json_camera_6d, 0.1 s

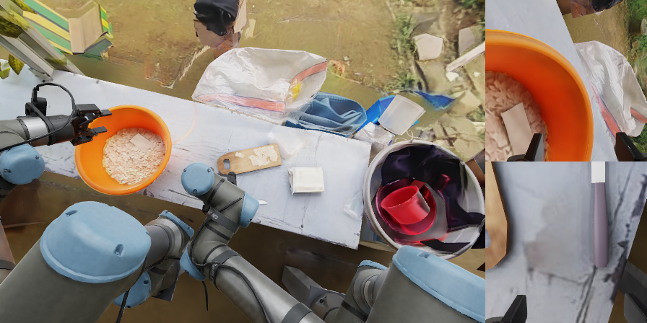R -110 110 863, 0 24 97, 1 97 -24, 88. L -436 -129 789, 51 -29 81, 51 -66 -56, 68. Camera 923, 0 -25 -97
{"right": {"position": [-0.110, 0.110, 0.863], "rotation": [1.000, -0.013, 0.003, 0.013, 0.970, -0.245], "gripper": 0.088}, "left": {"position": [-0.436, -0.129, 0.789], "rotation": [-0.694, -0.695, 0.187, 0.507, -0.657, -0.558], "gripper": 0.068}}

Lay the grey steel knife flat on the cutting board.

{"right": {"position": [-0.107, 0.112, 0.863], "rotation": [1.000, -0.012, 0.002, 0.012, 0.969, -0.246], "gripper": 0.088}, "left": {"position": [-0.436, -0.129, 0.789], "rotation": [-0.694, -0.695, 0.187, 0.507, -0.656, -0.559], "gripper": 0.068}}
